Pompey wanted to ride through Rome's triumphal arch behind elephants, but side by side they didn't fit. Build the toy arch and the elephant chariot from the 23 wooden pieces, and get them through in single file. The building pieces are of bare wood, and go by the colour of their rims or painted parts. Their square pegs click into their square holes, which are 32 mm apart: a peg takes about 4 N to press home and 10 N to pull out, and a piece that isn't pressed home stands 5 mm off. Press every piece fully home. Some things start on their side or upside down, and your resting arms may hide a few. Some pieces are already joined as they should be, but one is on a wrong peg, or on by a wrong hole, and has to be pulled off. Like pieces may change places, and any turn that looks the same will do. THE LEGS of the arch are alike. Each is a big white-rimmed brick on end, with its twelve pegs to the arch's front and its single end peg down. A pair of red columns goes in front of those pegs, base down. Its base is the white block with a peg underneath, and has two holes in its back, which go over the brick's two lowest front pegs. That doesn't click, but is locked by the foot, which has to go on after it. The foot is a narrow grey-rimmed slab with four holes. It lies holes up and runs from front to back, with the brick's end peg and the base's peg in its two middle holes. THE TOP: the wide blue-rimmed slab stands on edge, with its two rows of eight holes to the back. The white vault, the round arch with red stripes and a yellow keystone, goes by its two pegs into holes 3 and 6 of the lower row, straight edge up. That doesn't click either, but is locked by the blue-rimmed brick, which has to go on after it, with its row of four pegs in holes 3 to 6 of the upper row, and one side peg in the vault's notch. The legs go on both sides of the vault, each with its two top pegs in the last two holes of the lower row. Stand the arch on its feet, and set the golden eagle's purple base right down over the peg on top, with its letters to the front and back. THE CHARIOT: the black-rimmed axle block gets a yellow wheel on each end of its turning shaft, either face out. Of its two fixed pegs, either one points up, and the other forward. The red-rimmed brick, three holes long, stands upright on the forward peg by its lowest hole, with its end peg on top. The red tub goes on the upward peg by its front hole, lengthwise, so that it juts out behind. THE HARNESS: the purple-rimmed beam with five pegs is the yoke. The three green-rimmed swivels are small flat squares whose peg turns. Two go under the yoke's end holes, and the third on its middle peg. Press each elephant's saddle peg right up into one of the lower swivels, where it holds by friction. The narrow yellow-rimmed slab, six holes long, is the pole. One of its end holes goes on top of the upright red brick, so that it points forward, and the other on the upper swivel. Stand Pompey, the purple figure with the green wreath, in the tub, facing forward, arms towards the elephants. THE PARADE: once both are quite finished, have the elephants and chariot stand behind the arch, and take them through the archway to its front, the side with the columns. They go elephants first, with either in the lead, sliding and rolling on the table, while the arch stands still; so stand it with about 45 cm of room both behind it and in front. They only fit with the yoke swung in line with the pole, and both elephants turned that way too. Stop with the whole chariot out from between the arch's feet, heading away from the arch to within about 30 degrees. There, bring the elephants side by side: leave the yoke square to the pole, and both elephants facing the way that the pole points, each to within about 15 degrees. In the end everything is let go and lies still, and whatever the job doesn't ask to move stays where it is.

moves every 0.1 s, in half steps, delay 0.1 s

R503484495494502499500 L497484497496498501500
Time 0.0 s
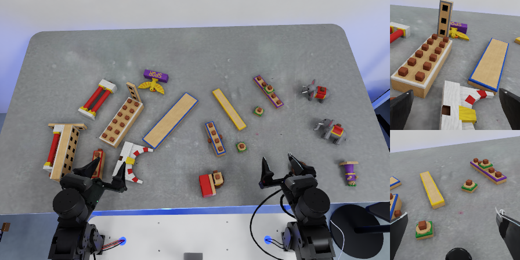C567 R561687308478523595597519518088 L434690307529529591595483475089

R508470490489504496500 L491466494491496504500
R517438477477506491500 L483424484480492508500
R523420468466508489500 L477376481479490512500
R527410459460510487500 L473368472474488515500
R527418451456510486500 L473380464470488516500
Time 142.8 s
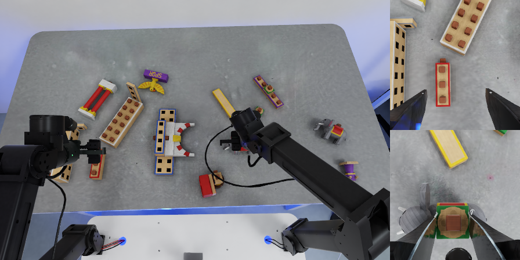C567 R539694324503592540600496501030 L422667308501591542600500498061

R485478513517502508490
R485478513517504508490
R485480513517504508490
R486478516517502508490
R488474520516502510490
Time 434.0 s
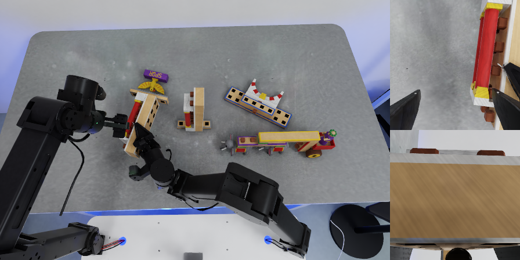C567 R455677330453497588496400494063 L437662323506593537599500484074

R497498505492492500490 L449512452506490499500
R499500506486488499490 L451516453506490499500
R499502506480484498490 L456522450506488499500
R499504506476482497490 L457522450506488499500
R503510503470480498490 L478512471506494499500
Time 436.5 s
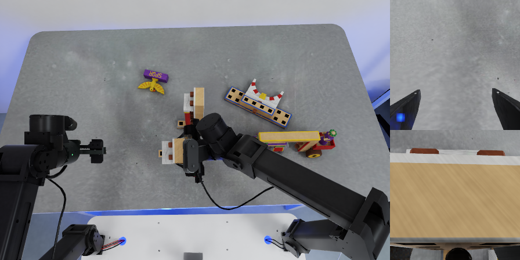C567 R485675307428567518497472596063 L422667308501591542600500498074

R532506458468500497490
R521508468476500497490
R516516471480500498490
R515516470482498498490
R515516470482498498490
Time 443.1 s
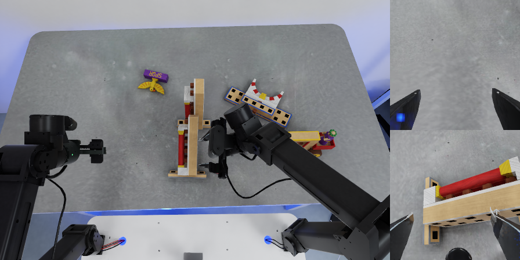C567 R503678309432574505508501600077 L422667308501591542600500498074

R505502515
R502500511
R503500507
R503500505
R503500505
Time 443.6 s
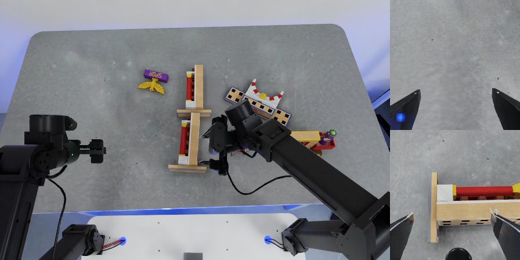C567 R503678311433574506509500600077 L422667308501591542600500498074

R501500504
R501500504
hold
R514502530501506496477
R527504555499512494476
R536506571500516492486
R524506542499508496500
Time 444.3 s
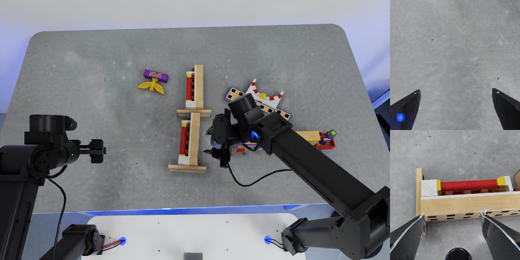C567 R506679318435576510515499599055 L422667308501591542600500498074

R526506540499508496500
R533508548499510496500
R542508562499512494500
R527508538499508496500
R529508535499508496500
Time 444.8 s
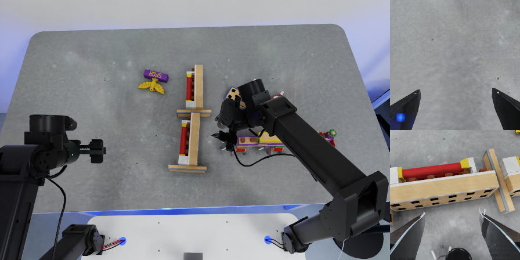C567 R514680330440578516524499597054 L422667308501591542600500498074

R539510545497508493500
R551512558497512493500
R534512534499508496500
R533510529499506496500
R543512540497508495500
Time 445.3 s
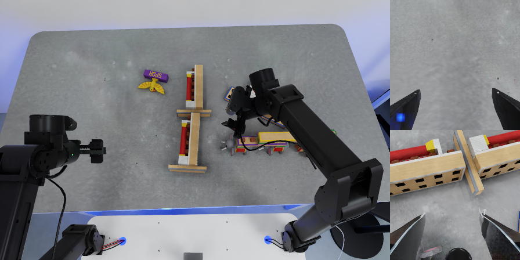C567 R522682340444581520531498595054 L422667308501591542600500498074

R557516551495512493500
R536514530497508495500
R535512526497506497500
R548514533497508497500
R562520544497512495500
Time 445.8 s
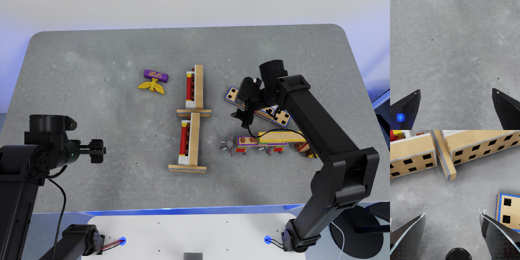C567 R532684350449583522538498593054 L422667308501591542600500498074

R538514524497506497500
R536514522497506497500
R546516526495508497500
R557522531495510495500
R544520522497506497500
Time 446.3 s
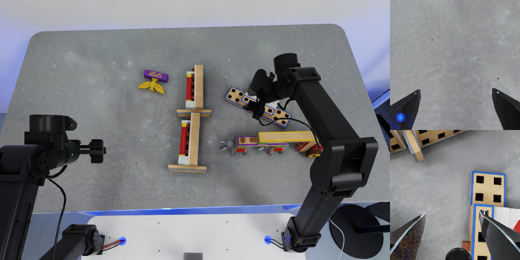C567 R544687358453585525545499589054 L422667308501591542600500498074

R527520516497504497500
R519522514
R518522512496504499500
R516520510
R512516509
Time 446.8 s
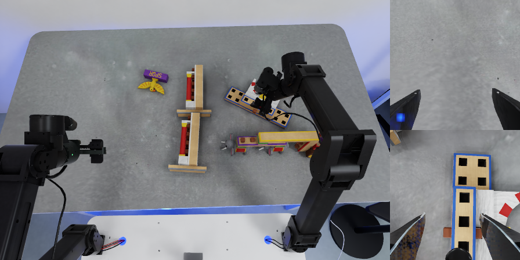C567 R551692362455586525548500588054 L422667308501591542600500498074

R510514508500502500500
R510514508
R509514508498502500500
R509516508
R507510506
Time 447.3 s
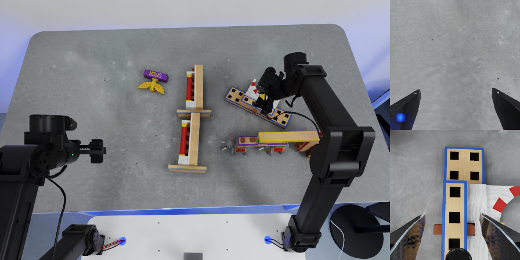C567 R553694364456586526550499587054 L422667308501591542600500498074

R504508501
R500506498
R498506498
R498506498
R498506498
R498504498
hold
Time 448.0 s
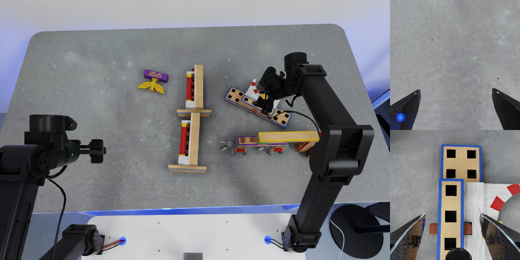C567 R554695364456586525550500587054 L422667308501591542600500498074

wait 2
R496508501
R493516503
R488526508
R486530509
R486526509
R492518507
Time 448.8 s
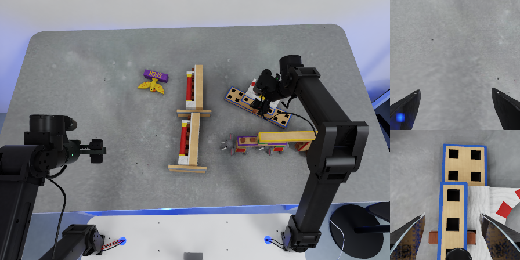C567 R551700365456586524549500587054 L422667308501591542600500498074

R496514507
R496514507
R495516505
R493516505
R495516505
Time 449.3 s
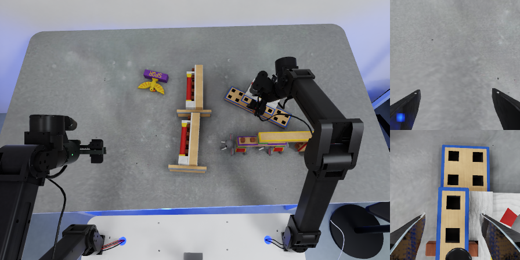C567 R550703367456586525549500587054 L422667308501591542600500498074

R495514505
R499510504
R500504502
hold
hold
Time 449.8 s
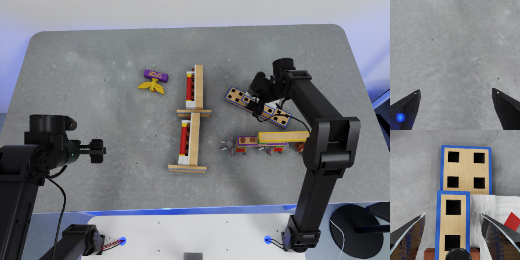C567 R549705367456586525549500587054 L422667308501591542600500498074

R502502500500502498460 L507500497501506496500
R502502500500502498460 L513500495504510493500
R502500500500502498460 L529502488507520487500
R500500500500502500470 L540502484512528484500
R500490500500502500470 L547500481514534481500
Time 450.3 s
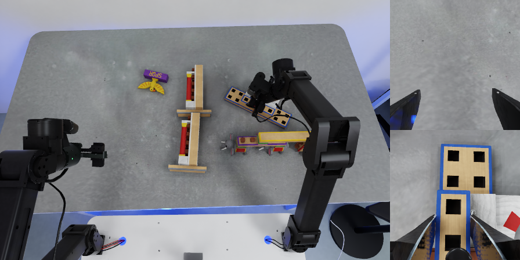C567 R549705367457587525549500587031 L425668307509589544599495490074

R500482500500500500470 L547498481516536481500
R498454502500502500490 L543496483515534485500
R494426507502504502490 L538494486515530487500
R489410512505504503490 L534494487515526489500
R483406513507506506490 L531494488515524489500
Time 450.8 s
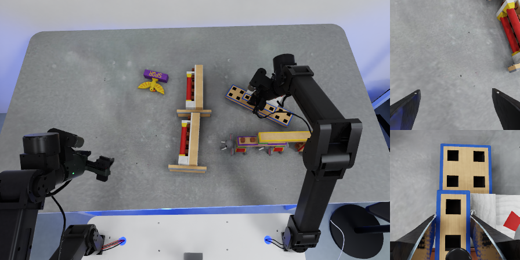C567 R549699367458587524551501586031 L435667302531581549593485466074

R480410508505508507490 L530494486515522489500
R478412508503510507490 L530494486515522489500
R482434506503508507490 L521494490510516492500
R483434504505508507490 L520494492512518492500
R482426500503510507490 L523494489514520493500
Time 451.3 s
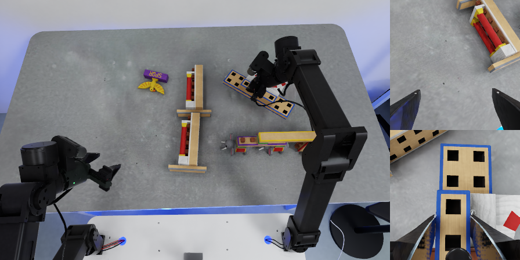C567 R545682369457586528557502582031 L440667299544574551585482451074

R477410501504510509490 L528492483516522491500
R481430502507506508490 L521492490512516492500
R480434496504508509490 L521492490512516492500
R477426493504512511490 L521492486514518493500
R473410492505514513490 L527490481516522491500
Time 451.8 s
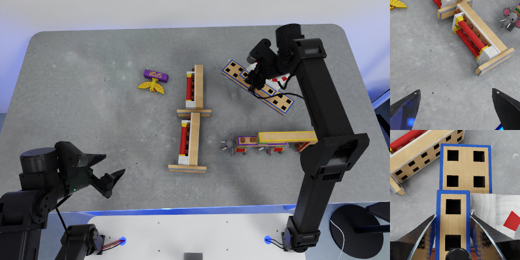C567 R541669369456584532563504577031 L445666296555566551577483439074

R478432495506508509490 L519492488512516492500
R475436493506510511490 L519492488514516493500
R469430491503516515490 L520492484516518491500
R461414490506520520490 L525490481519522490500
R471432492507512516490 L517492487514516493500
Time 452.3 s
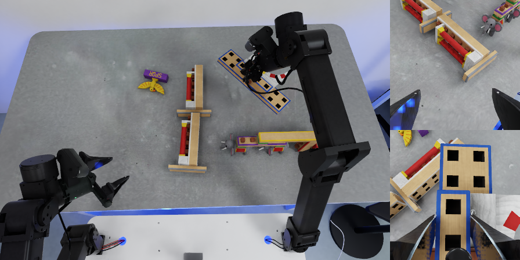C567 R535655367453580537571509570031 L449664293565557550568486428074

R469438493506514518490 L517492485516516493500
R462434496504520521490 L523490480520520492500
R460430496505520524490 L523490478520520492500
R452422494508518528490 L523488476522522490500
R452422494507522532490 L524488472525524489500
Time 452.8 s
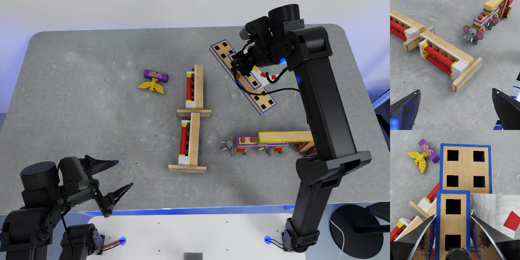C567 R527644365449574544578519559031 L453663289574547548557493418074

R462438498507516526490 L521490478520520492500
R456438497504516529490 L511492488511512494500
R452434496503520533490 L505496495505504497500
R464442498505514526490 L503498495
R460438494506512530490
